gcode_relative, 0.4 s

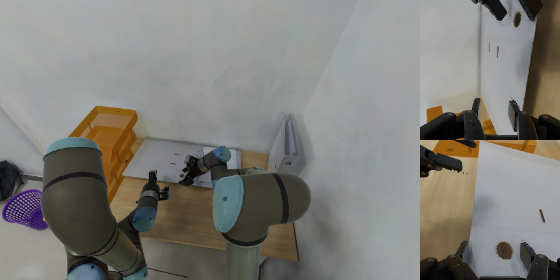R 517 113 73, 6 64 -76, 100 -4 4, 70. L 467 240 132, 87 20 -44, -45 1 -89, 40. Camera -62 -56 986, 69 4 -73, 10 -99 4

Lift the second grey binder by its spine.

T1 G91 G1 X1.4 Y0.3 Z8.3 A0.0 B0.0 C0.0 S69.0
T2 G91 G1 X0.0 Y0.0 Z0.0 A0.0 B0.0 C0.0 S40.3
